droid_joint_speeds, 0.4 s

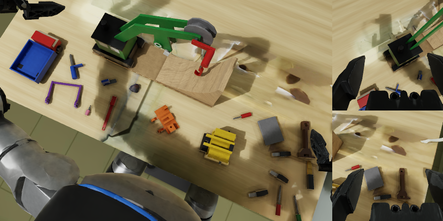R joints -16 -49 -28 -16 4 74 65, 306 -285 195, 74 29 -61, 35 -94 -2, 84. L joints -43 84 2 32 -17 48 -85, 309 346 265, 69 -41 -60, -47 -88 6, 84. Camera 107 -5 712, 19 9 -98, 43 -90 0

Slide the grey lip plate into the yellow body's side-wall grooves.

[-0.14, 0.09, 0.45, 0.34, -0.07, -0.33, -0.08, 0.20, 0.00, 0.00, 0.00, 0.00, 0.00, 0.00, 0.00, 0.00]
